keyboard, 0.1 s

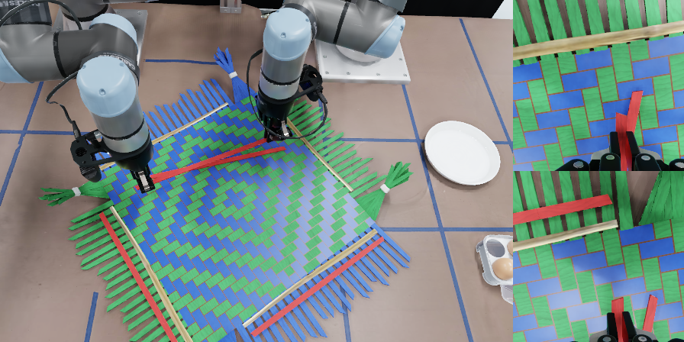R -191 742 391, 0 100 0, -44 0 90, 9. L 76 748 525, 0 100 1, 44 1 -90, 8. Camera 802, 5 87 50, 100 -6 0

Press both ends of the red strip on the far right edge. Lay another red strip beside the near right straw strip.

R> a14 f1 w11 q1 x9 L> a17 f1 w16 q1 x8
